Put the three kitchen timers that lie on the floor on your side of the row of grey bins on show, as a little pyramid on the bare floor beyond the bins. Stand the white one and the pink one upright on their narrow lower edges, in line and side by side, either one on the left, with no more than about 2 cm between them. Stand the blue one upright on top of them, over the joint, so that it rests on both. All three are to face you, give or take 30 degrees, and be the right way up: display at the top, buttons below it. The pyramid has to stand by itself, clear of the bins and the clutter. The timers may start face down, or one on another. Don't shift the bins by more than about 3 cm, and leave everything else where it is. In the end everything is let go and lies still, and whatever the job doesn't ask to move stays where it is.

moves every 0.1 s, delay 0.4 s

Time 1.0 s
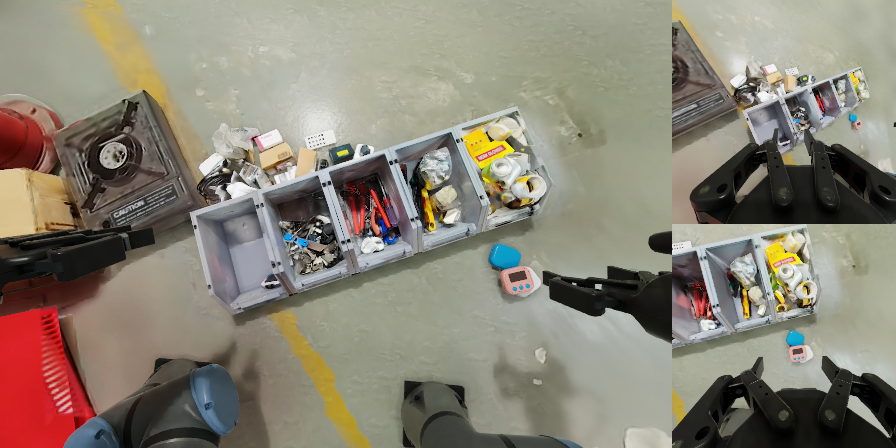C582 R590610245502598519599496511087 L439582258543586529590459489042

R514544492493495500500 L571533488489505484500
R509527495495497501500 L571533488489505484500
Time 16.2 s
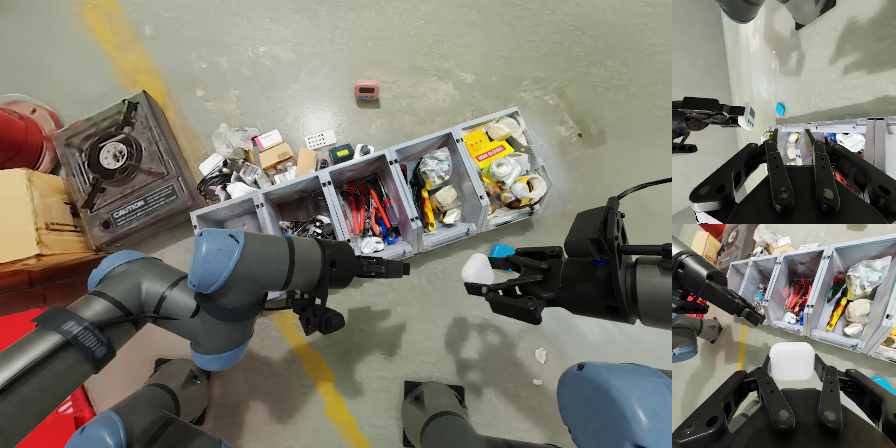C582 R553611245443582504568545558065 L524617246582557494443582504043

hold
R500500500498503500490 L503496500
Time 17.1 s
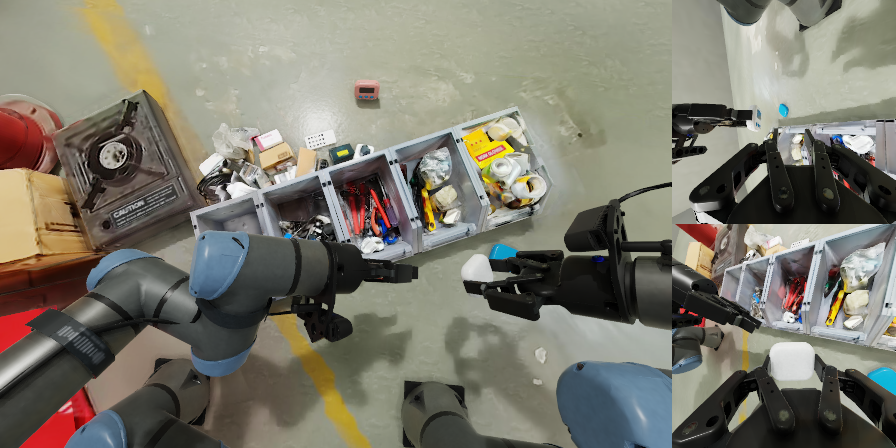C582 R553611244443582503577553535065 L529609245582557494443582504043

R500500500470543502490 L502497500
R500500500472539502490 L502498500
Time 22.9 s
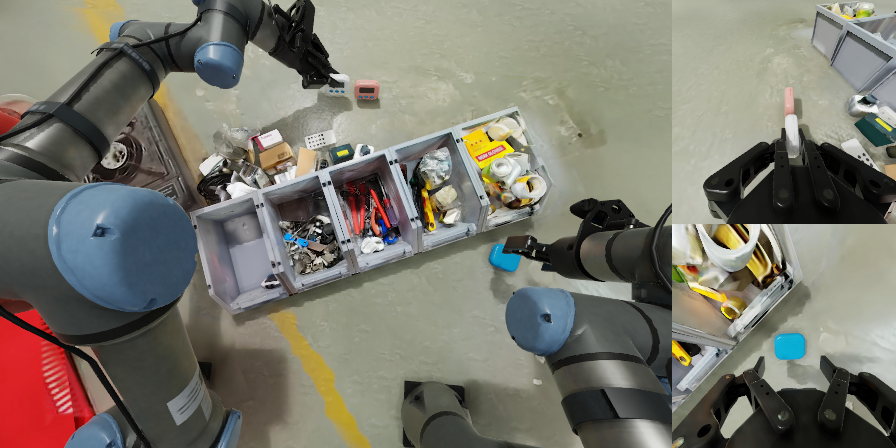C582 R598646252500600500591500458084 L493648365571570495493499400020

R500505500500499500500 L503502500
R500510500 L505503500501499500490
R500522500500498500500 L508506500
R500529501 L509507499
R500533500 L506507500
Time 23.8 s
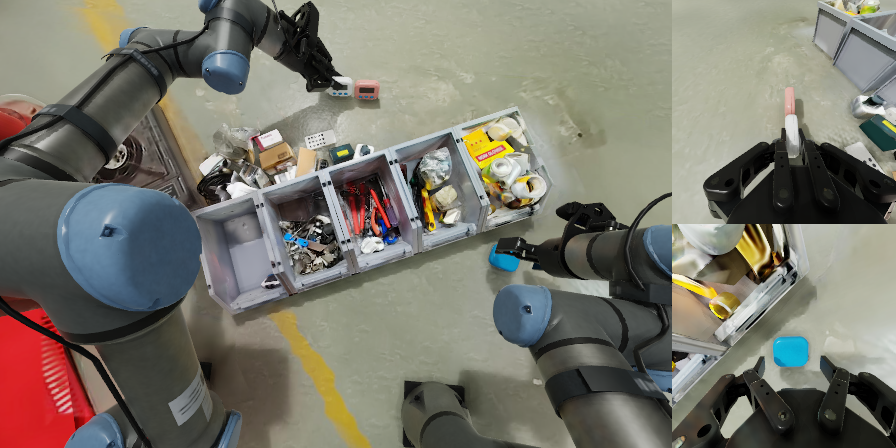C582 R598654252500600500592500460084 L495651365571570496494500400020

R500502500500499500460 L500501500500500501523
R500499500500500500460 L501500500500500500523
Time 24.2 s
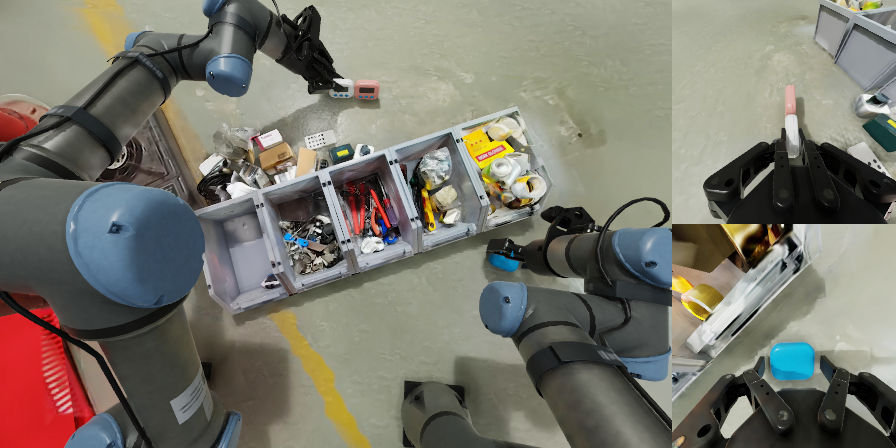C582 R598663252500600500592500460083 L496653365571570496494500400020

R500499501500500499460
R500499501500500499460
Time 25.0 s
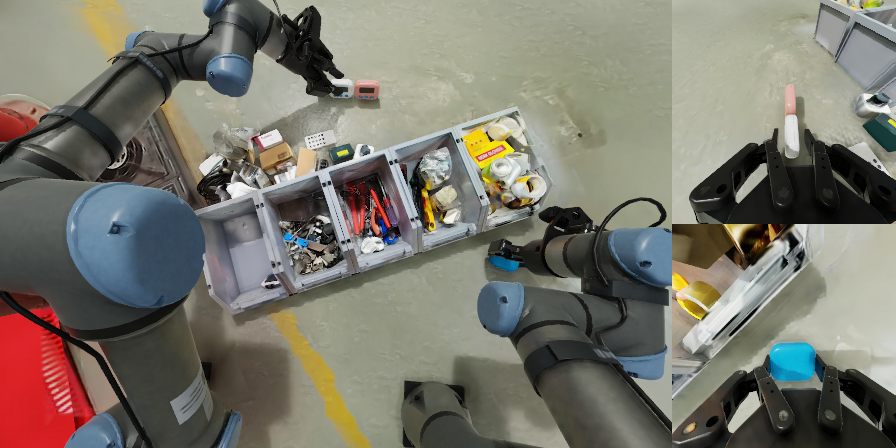C582 R598663252501600500592499461065 L496653365570571496494500400043

R500459501 L500447500
R495438501501500503490 L503430491503503499500
R489429500501500505490 L505427482505505499500
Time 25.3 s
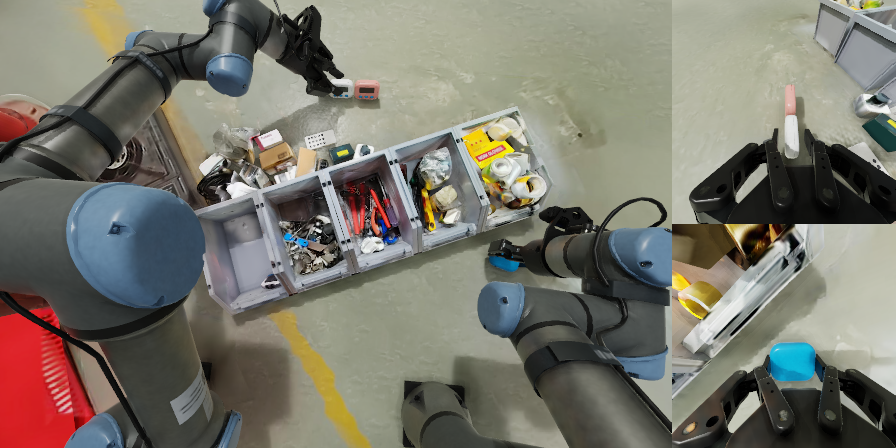C582 R598662252501600500592499461065 L496652365570571496494500400043

R467422496501500513490 L510439458511511497500
R448422492501500520490 L513455441516515496500
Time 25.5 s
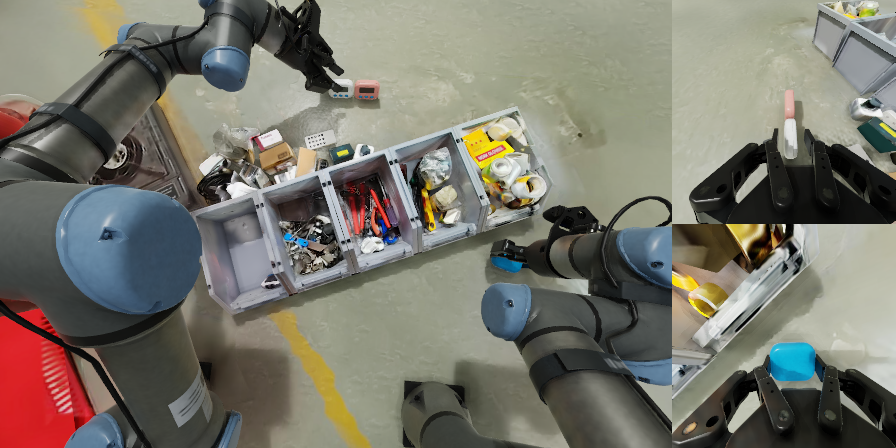C582 R598655252501600500592499461065 L496643365570571496494500400043

R429431489502501527490 L517477427520519495500
R424439489503501530490 L518488426521520496500
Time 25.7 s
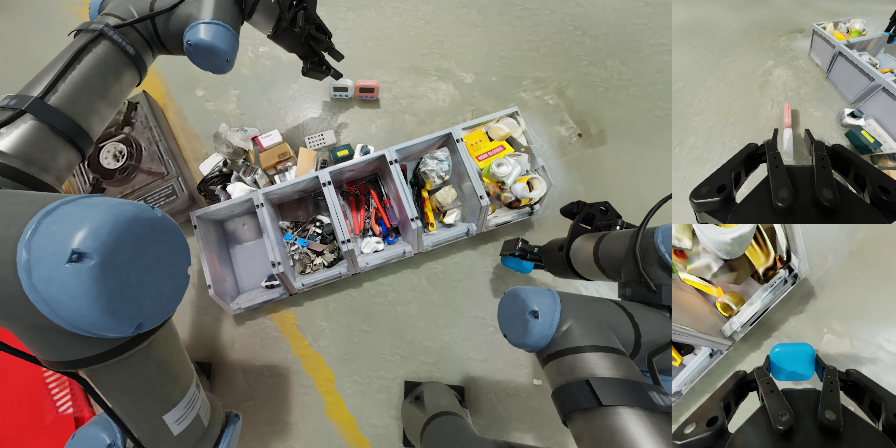C582 R596642252497600500592502461065 L497630362571570496491503400043

R425462488503500529490 L518498424521520496500
R430476489502500527490 L518498424521519495500
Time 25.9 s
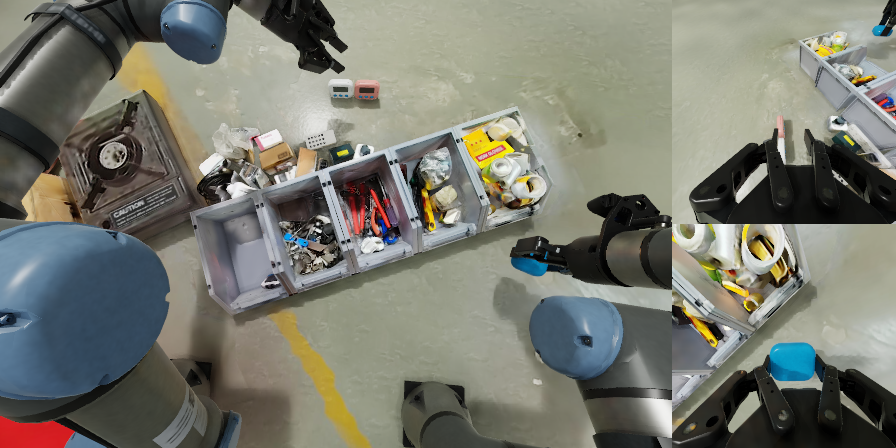C582 R587628250486599500591513461065 L499621352572569496482512402043

R452492492501500518490 L517498424521519495500
R471496496501500511490 L517498424522519495500
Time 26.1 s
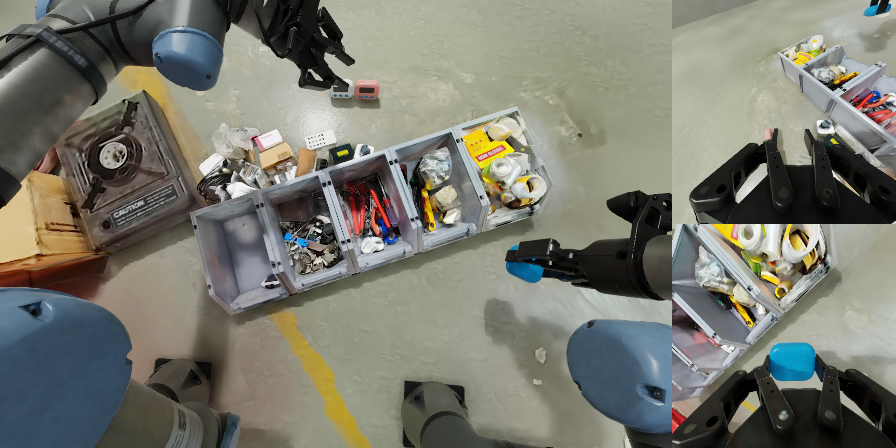C582 R577619249472596501588526461065 L501618342573568496474522406043

R491500499501500504490 L517499424522519495500
R496500499 L518499423522518495500
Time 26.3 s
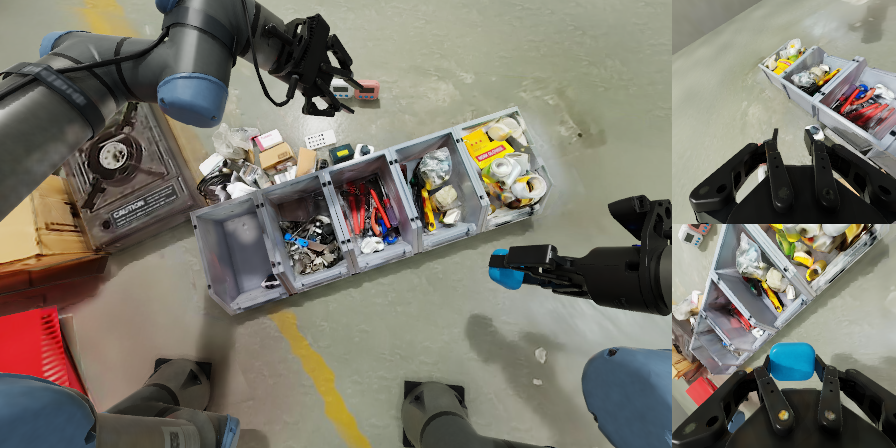C582 R560612246451587503580546462065 L506618324574567495461538416043

L518499423522518495500
L518498423523518495500
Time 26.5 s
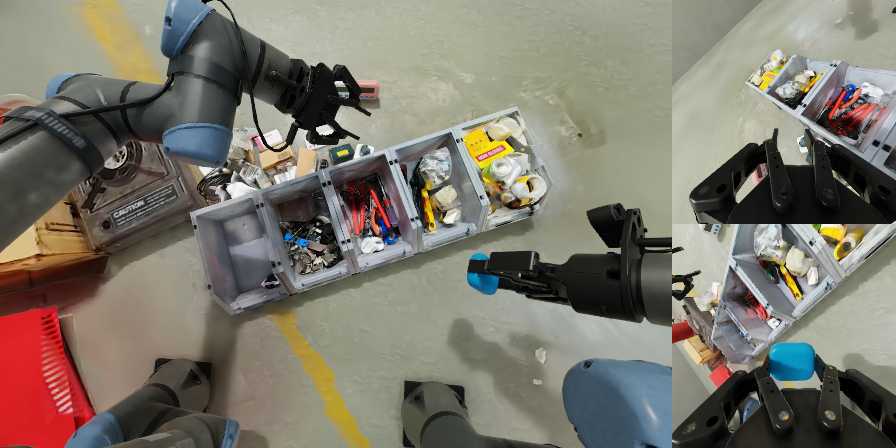C582 R555611245445583503576552461065 L508618314576565495454547425043

L517499424523518495500
L518499424523518495500
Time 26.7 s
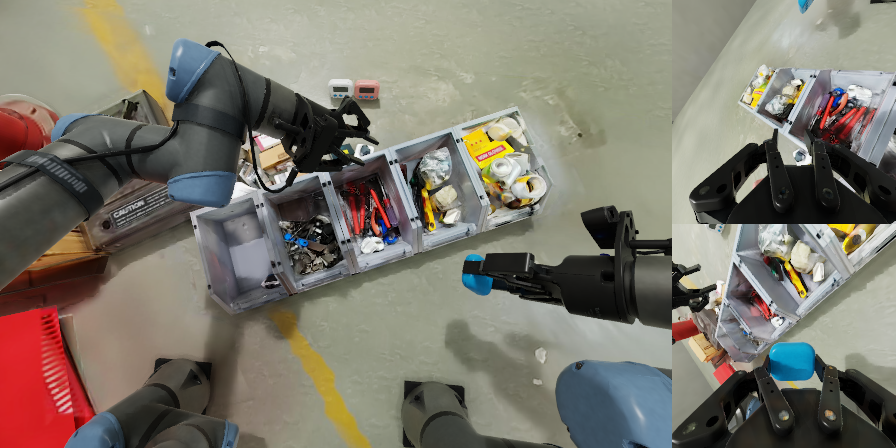C582 R553611245443582504575554462065 L512618296577563495446561442043

L517499427522517495500
L516499429521516495500
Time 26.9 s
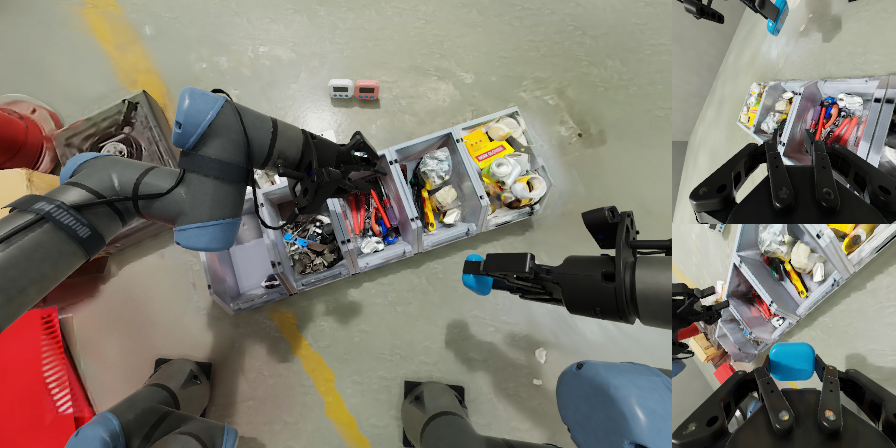C582 R553611245443582504575554462065 L516618282579562495442570458043

L511499449515511497500
L507500466510507498500
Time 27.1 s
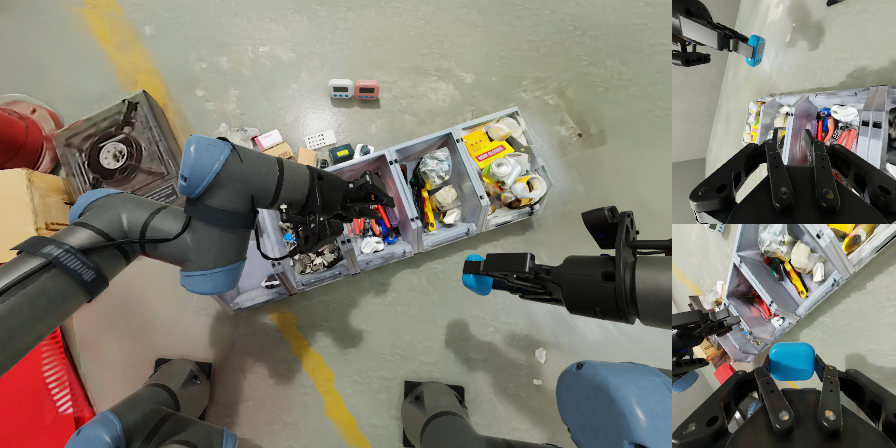C582 R553611245443582504575554462065 L519618268580560495441577476043

L503500487504503499500
L501500494
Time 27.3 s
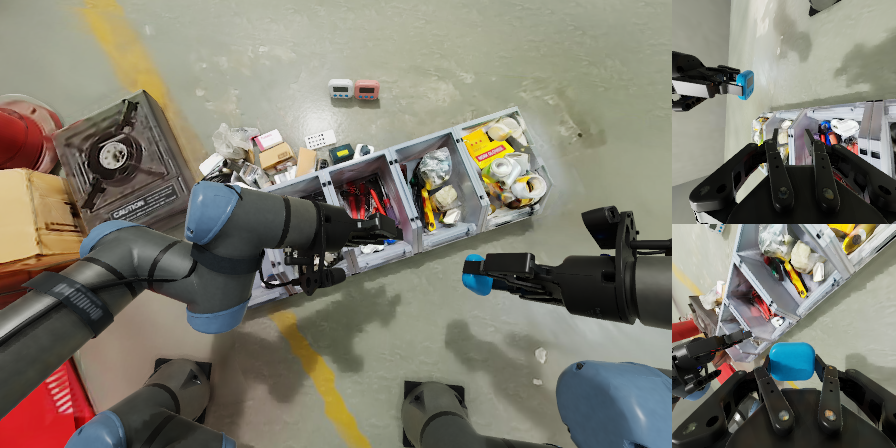C582 R553611245443582504575554462065 L522618255581558495442581493043

hold
hold
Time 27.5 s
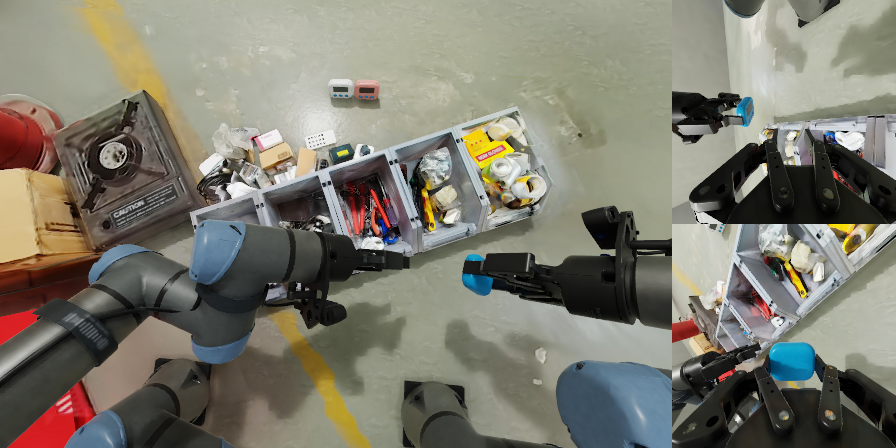C582 R553611245443582504575554462065 L524618248582558495442582501043

hold
R500500500497504500490 L503495500
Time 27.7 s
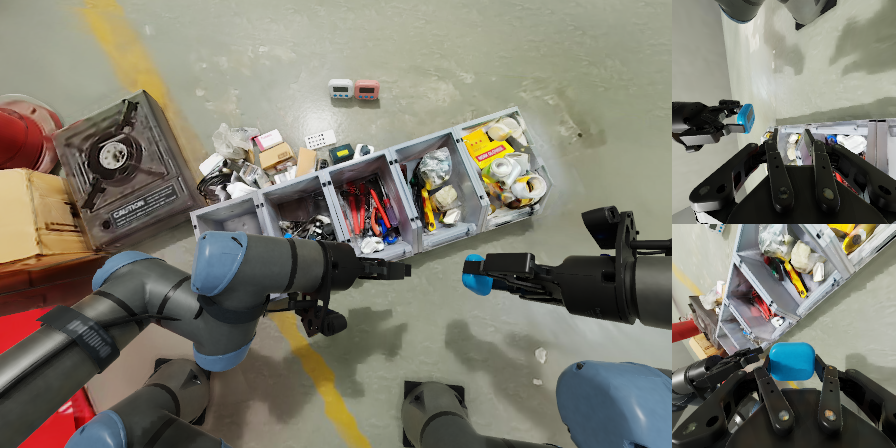C582 R553611245443582504575554462065 L524618246582557494443582503043

R500500500494507500490 L506491499
R500500500487518501490 L519473496
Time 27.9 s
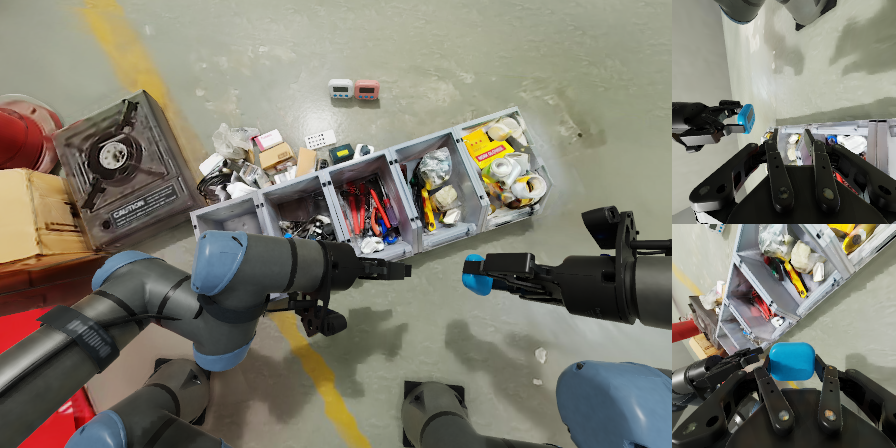C582 R553611245443582504575554462065 L524618246582557494443582503043

R500500501481527501490 L528459494
R500500501482526501490 L535452493
R500500500487518501490 L534458494
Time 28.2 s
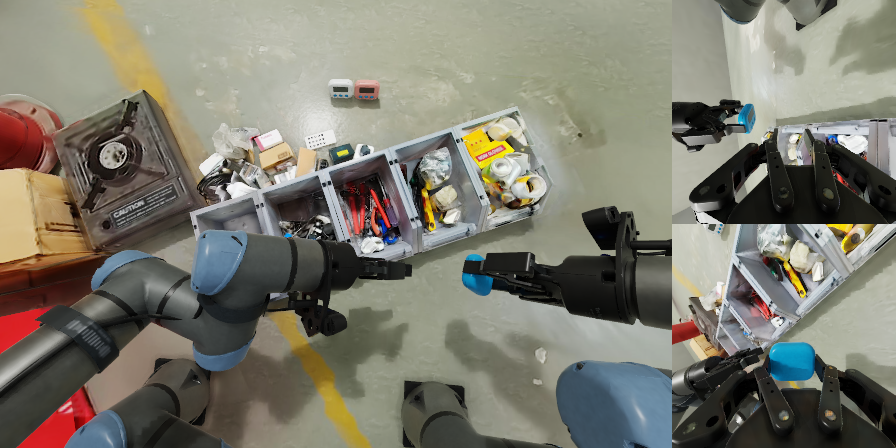C582 R553611244443582504574553459065 L525617246582557494443582503043

R500500500495508501490 L533481495
R500500501498503500490 L532502496
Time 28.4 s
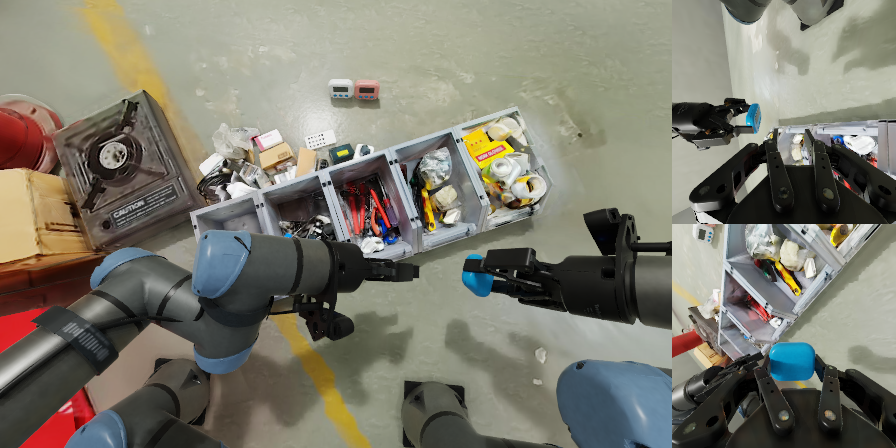C582 R553611244443582503568549445065 L528612246582557494443582503043

L532520497
L533522498
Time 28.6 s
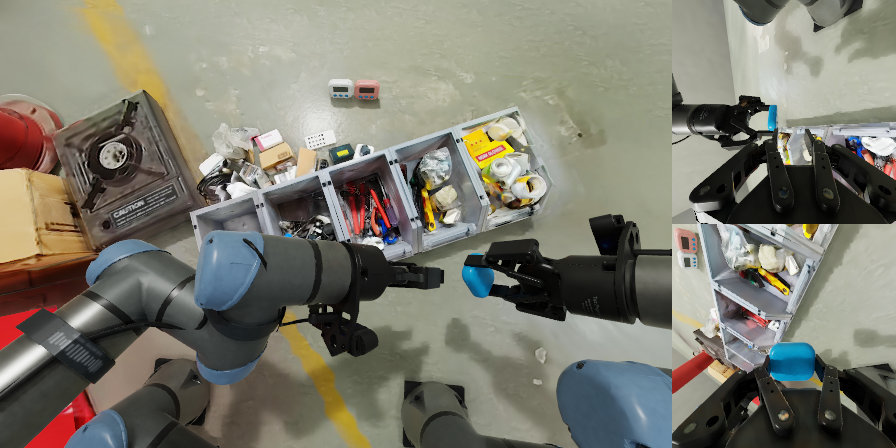C582 R553611244443582503557542430065 L535603245582557494443582504043

L527519498
L520514499
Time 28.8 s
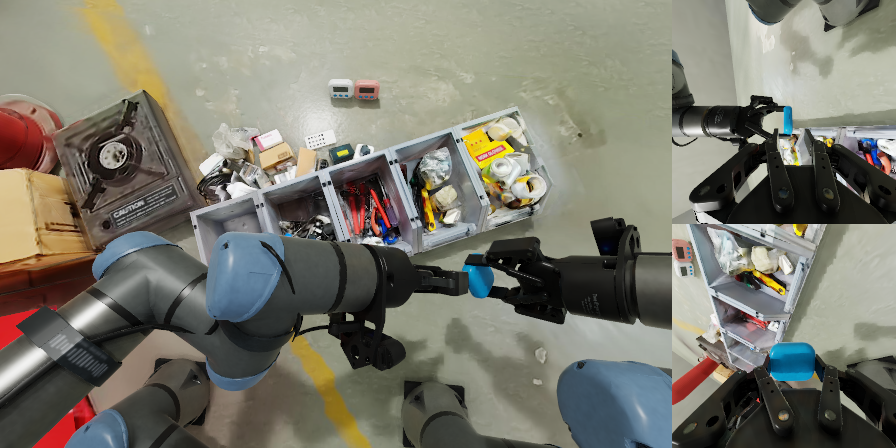C582 R553611244443582504553540425065 L542600244582557494443582504043

L510507499500500501460
L504504500500500500460
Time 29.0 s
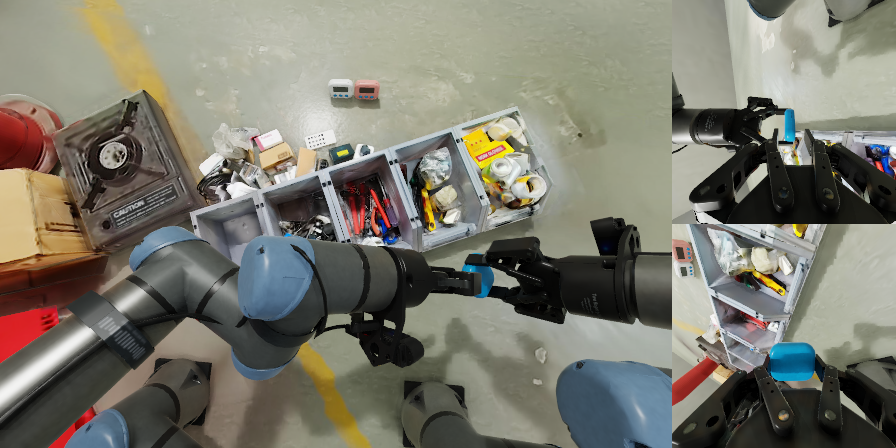C582 R553611244443582503553540426065 L548604243582557494443582504043

L500501500500500500460
L500500500500500500473
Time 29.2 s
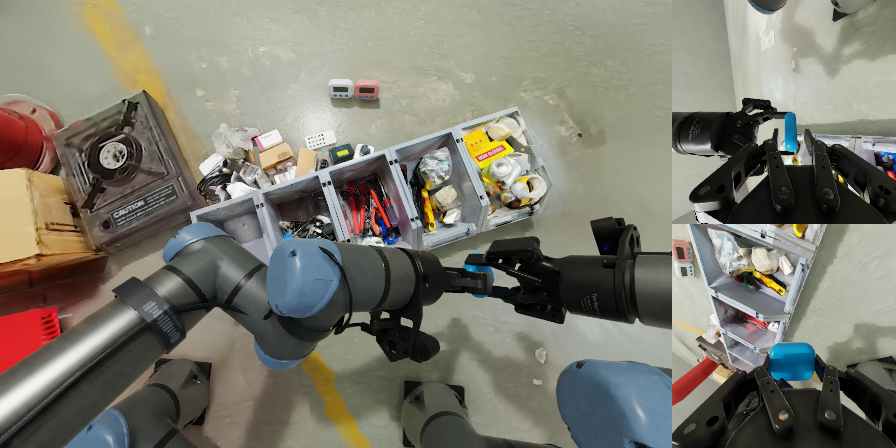C582 R553611244443582503554540426065 L552607243582557494443582504043

L500501500500500500481
L500501500500500500481
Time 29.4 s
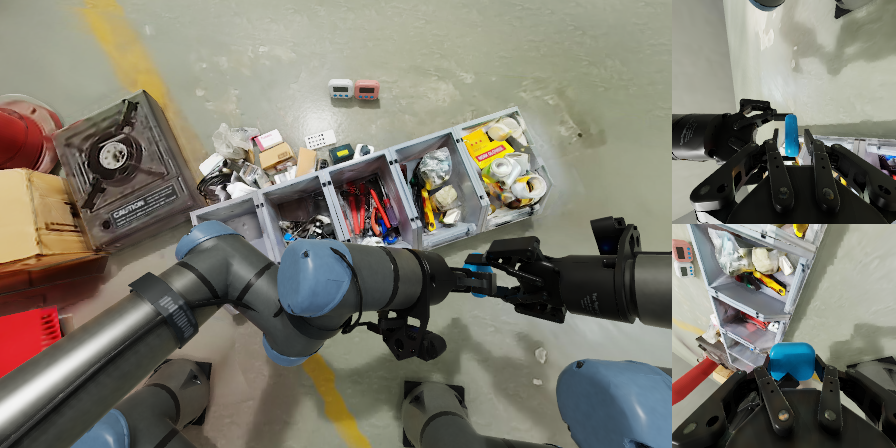C582 R553611245443582503554540426065 L553608243582557494443582504034

L500501500500500500481
hold
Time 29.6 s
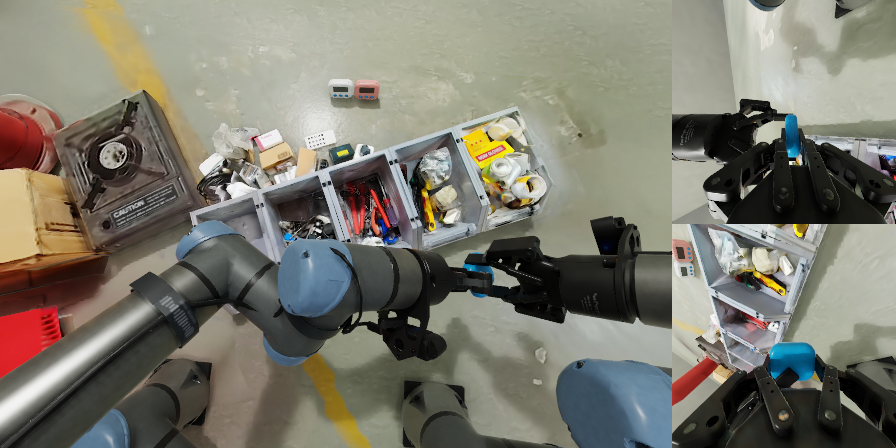C582 R553611245443582503554540426065 L553608243582557494443582504020

hold
R500499500500500501516
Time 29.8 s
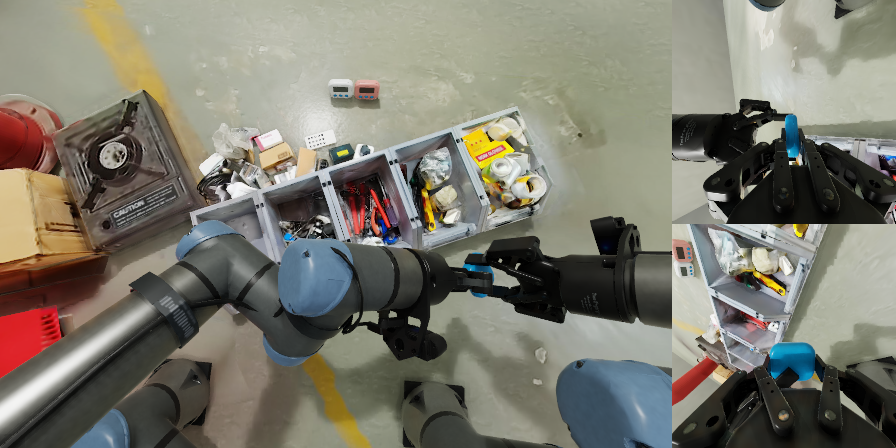C582 R553611245443582503554540426065 L553608243582557494443582504020

R500499500500500501516
R502496500500501500516
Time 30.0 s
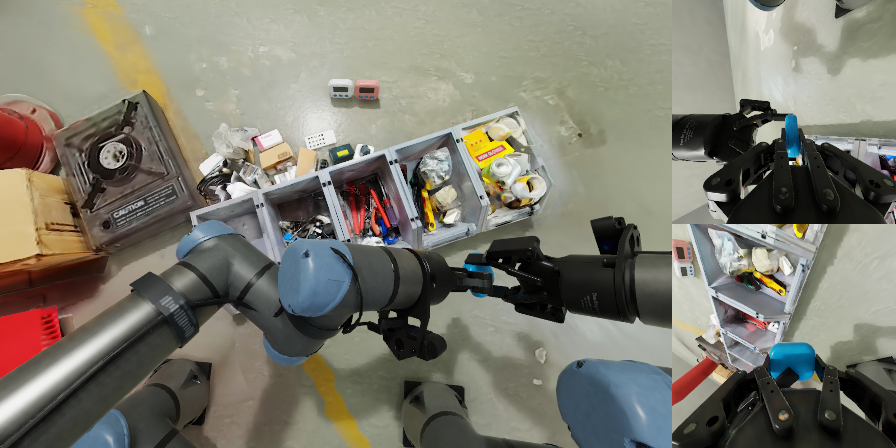C582 R553611245443582503554540426065 L553608243582557494443582504020

R504495500500501500514
R515480499 L499501502
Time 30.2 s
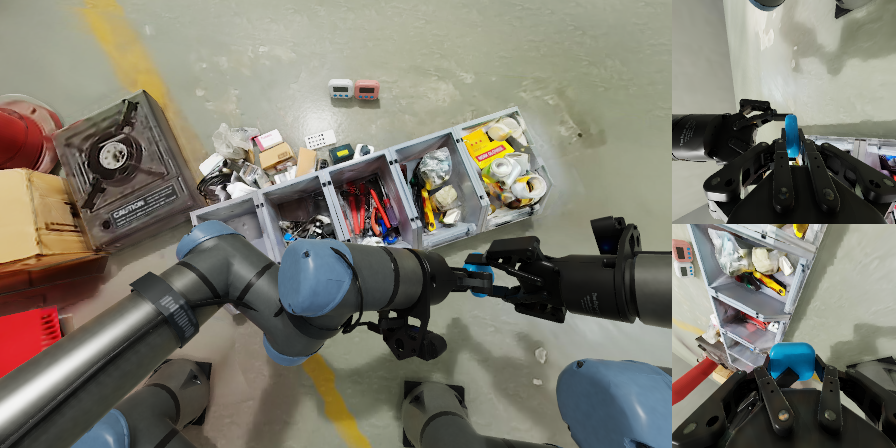C582 R553611245443582503554540426065 L553608243582557494443582504020

R524467498 L498500504499499500490
R529459498 L491500521494495502490
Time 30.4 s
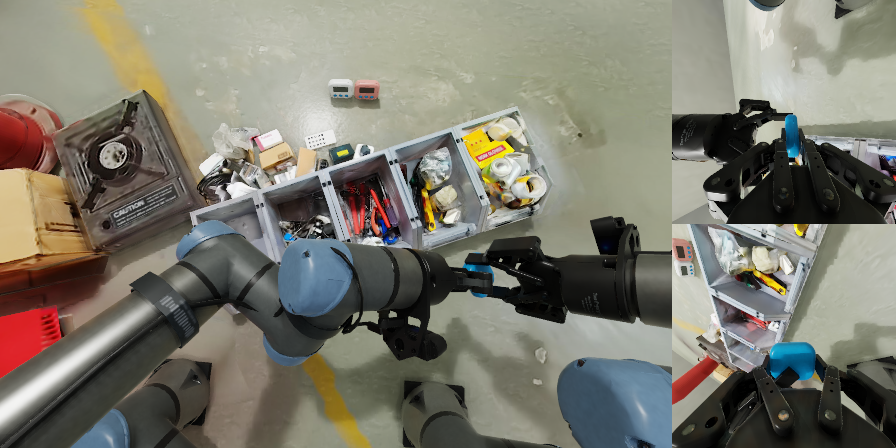C582 R553610245442582503553541426080 L553608243582557494443582504020

R527462498 L484500537488491503490
R518476499 L475499558482486504490
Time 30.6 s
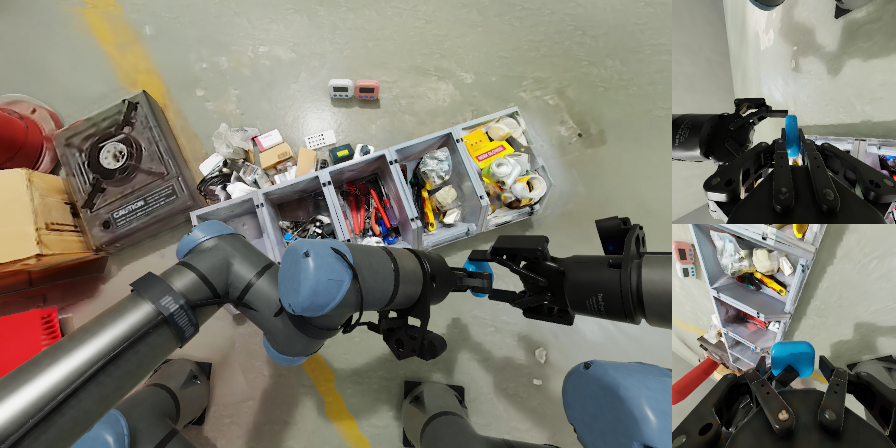C582 R555608244442582503553540425081 L553608243582557494443582504020

R509489499 L472499566480485503490
R502499499 L469499572478483504490
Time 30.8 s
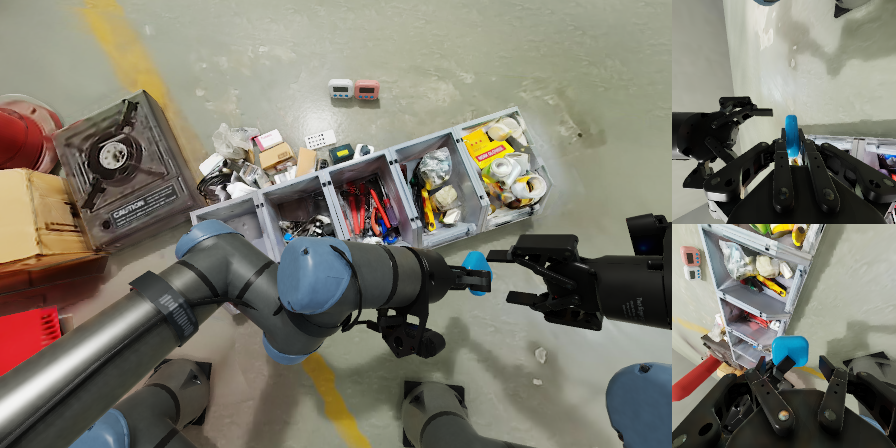C582 R559602244442582504553541425081 L553608244582558494442582502020

L469500572479483504490
L469500572478483505490
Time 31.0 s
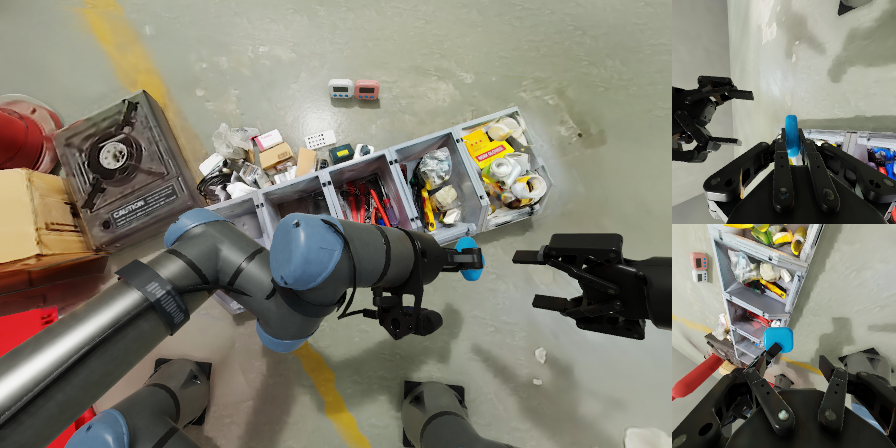C582 R563596244442582504553541425081 L549608252581559495441580491020

L469500572479483504490
L469500572479482504490
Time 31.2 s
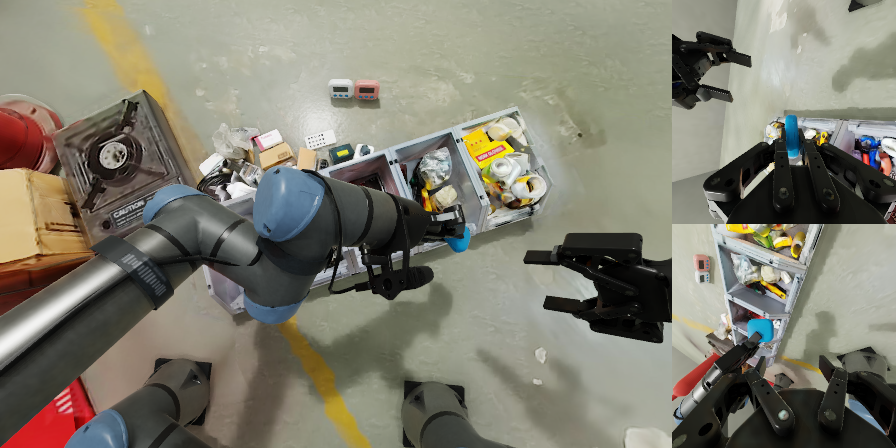C582 R564594244442582504553541425081 L544608265580560495441576474020

L469500571479482504490
L469500572479482505490
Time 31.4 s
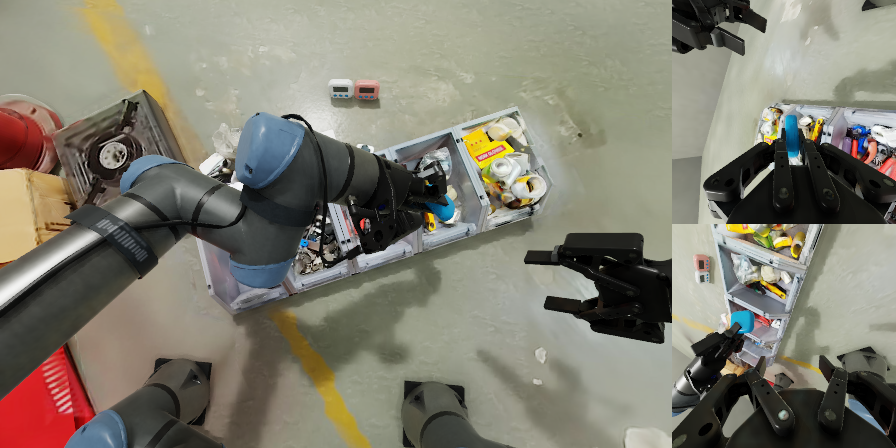C582 R564594244442582504553541425081 L538608278578562495442570458020

L469500572479482505490
L469501572480481504490
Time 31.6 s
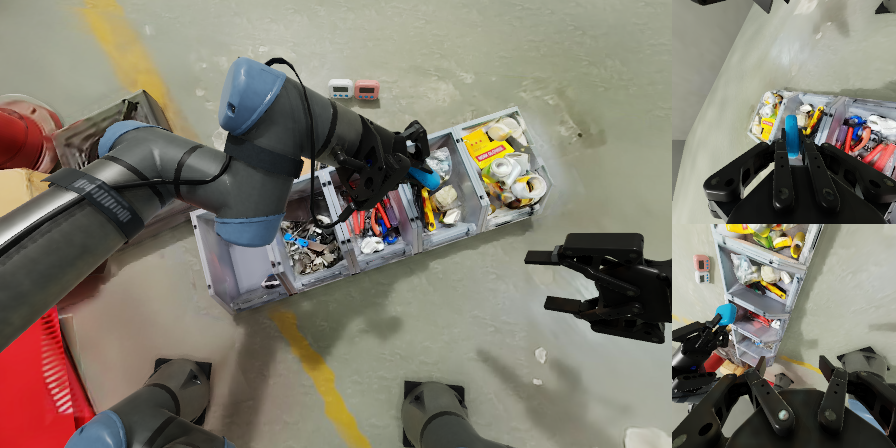C582 R564594244442582504553541425081 L532608292577563495446561442020

L469501571480481504490
L469502572480481504490
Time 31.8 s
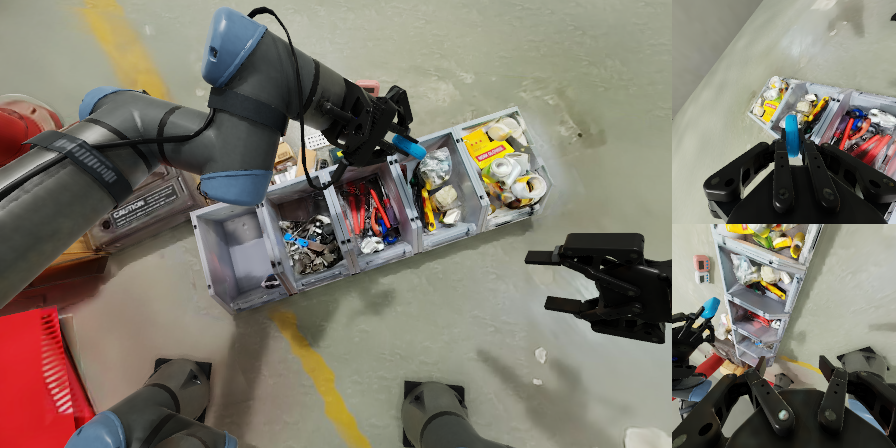C582 R565594244442582504553541425081 L526608305576565495452551429020

L469502572480481505490
L470517567481482504490
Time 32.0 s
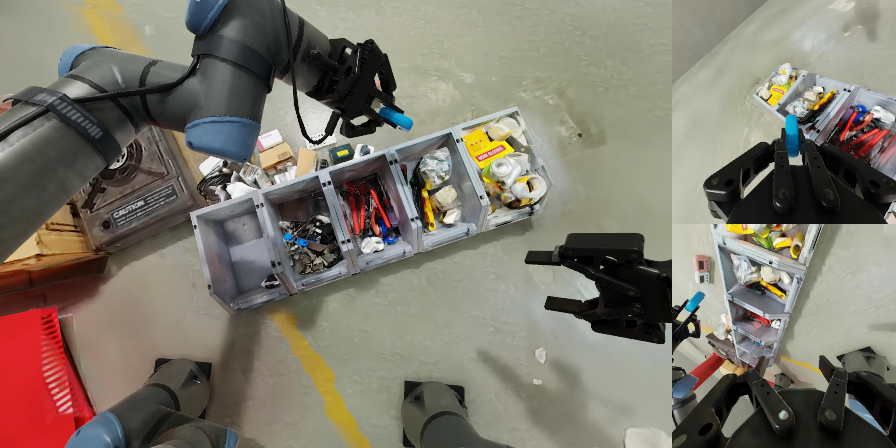C582 R565594244442582504553540425081 L519608321574567496462536415020

L472531562483483504490
L481552542488489502490
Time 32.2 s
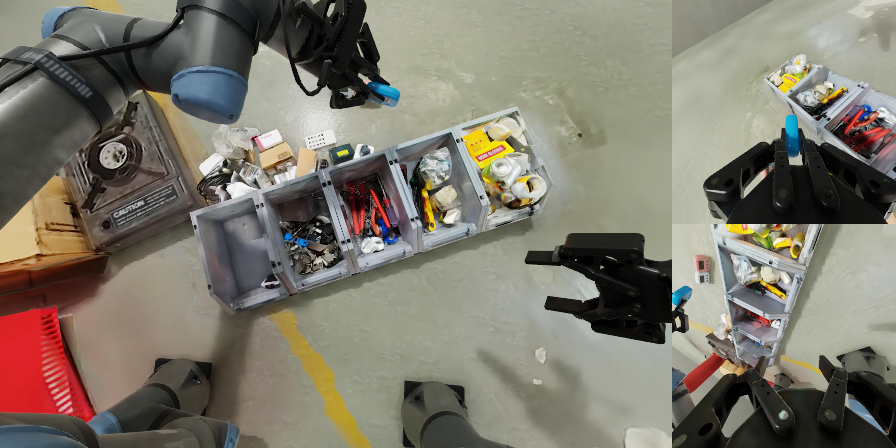C582 R565594244442582504553540425081 L515608331574568496470527409020

L489562525493493501490
L497555508498498500490
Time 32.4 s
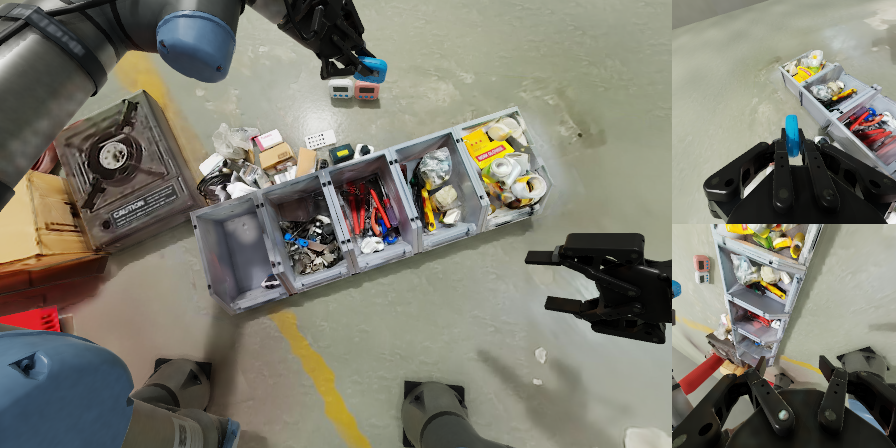C582 R565594244442582504553540425081 L509609345572569496481515403020

L499540503
L500519500
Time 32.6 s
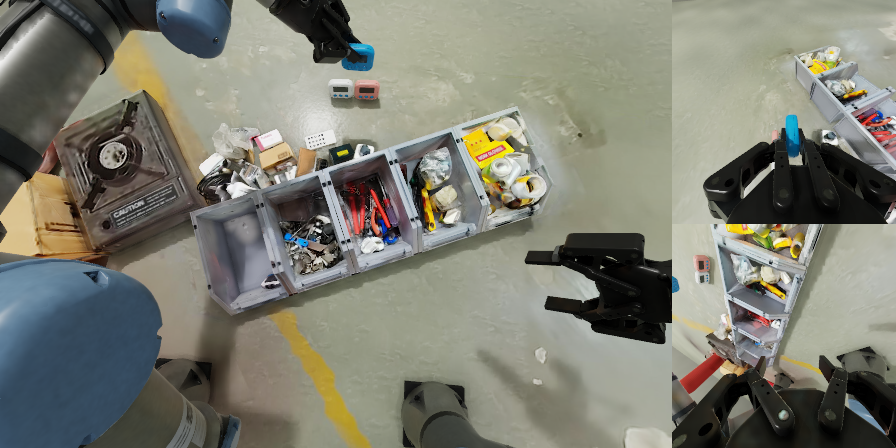C582 R565594244442582504553540425081 L504615355571570496491504401020

L500509500
hold
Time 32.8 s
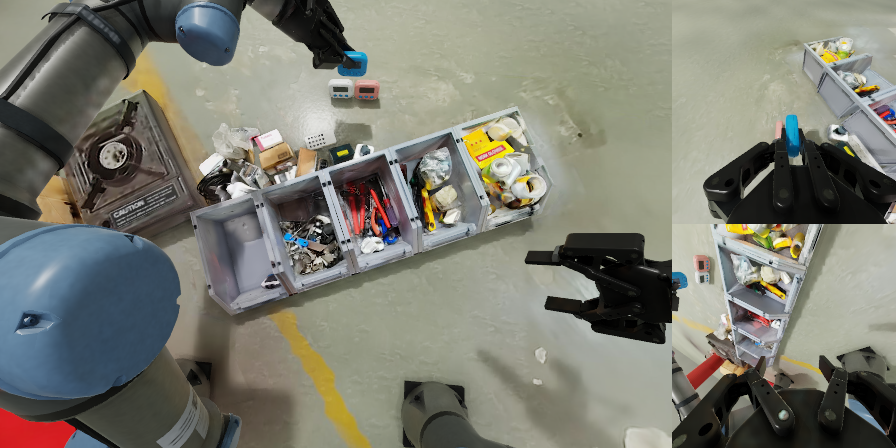C582 R565594244442582504553540425081 L502629359571571496494500400020

hold
hold
